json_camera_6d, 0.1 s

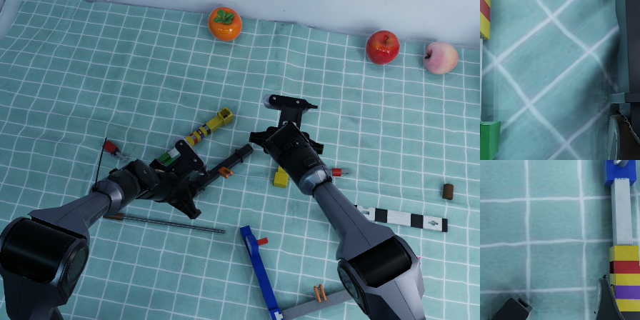R 98 -37 1074, 9 -4 99, 98 18 -8, 34. L -101 62 1073, 38 9 92, 62 72 -33, 18. Camera 1022, 0 -42 -91
{"right": {"position": [0.098, -0.037, 1.074], "rotation": [0.172, -0.983, -0.058, 0.981, 0.176, -0.084], "gripper": 0.034}, "left": {"position": [-0.101, 0.062, 1.073], "rotation": [0.690, -0.691, -0.215, 0.616, 0.717, -0.327], "gripper": 0.018}}

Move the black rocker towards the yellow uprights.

{"right": {"position": [0.098, -0.037, 1.074], "rotation": [0.172, -0.983, -0.057, 0.981, 0.176, -0.084], "gripper": 0.034}, "left": {"position": [-0.102, 0.064, 1.076], "rotation": [0.682, -0.698, -0.218, 0.625, 0.711, -0.323], "gripper": 0.000}}
